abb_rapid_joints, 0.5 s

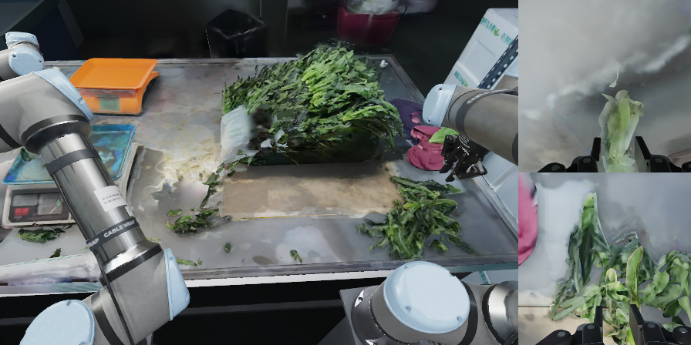R joints -111 -81 -127 -63 90 68, 306 -566 140, 0 1 -100, -100 0 0, 27. L joints -60 -150 -41 -91 109 58, 712 669 42, -33 19 -92, -50 -86 0, 33. Camera -113 5 725, 63 -8 -77, -12 -99 1
T_ROB_R: MoveAbsJ [-111.3,-80.6,-126.7,-62.5,90.3,68.5], vmax, fine, tool0;
T_ROB_R: g_MoveTo 27.5;
T_ROB_L: MoveAbsJ [-59.7,-149.6,-41.3,-90.6,109.3,58.3], vmax, fine, tool0;
T_ROB_L: g_MoveTo 32.9;

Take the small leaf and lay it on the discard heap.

T_ROB_R: g_MoveTo 27.7;
T_ROB_L: MoveAbsJ [-61.4,-139.9,-38.9,-106.1,105.6,55.1], vmax, fine, tool0;
